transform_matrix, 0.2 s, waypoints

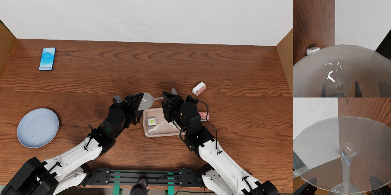R 311 -78 196, 78 49 -38, -43 -2 -90, 53. L 296 17 197, 78 -57 -27, 34 1 94, 73. Camera 1 0 919, 40 0 -92, 2 -100 1
right matrix: 0.449 -0.427 0.785 0.311 -0.873 -0.024 0.487 -0.078 -0.189 -0.904 -0.383 0.196; gripper: 0.053
left matrix: 0.530 0.336 0.778 0.296 0.823 0.015 -0.567 0.017 -0.202 0.942 -0.269 0.197; gripper: 0.073

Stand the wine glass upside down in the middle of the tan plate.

right matrix: 0.458 -0.426 0.780 0.317 -0.871 -0.037 0.491 -0.075 -0.180 -0.904 -0.388 0.191; gripper: 0.054
left gripper: 0.061
